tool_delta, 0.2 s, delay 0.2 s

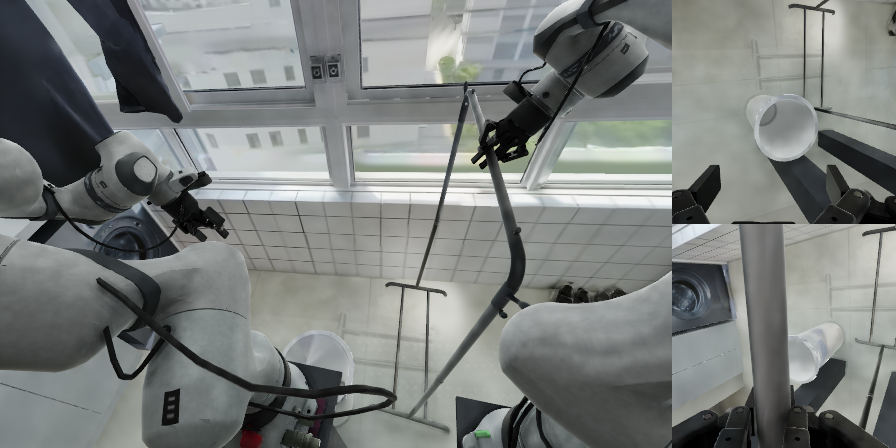R 318 505 640, -59 81 -1, 79 57 -22, 23. L -419 645 562, 33 94 -8, 92 -34 -21, 88. Camera 1809, -8 74 67, 99 10 0

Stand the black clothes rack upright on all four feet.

R489499469506521529477 L500500500
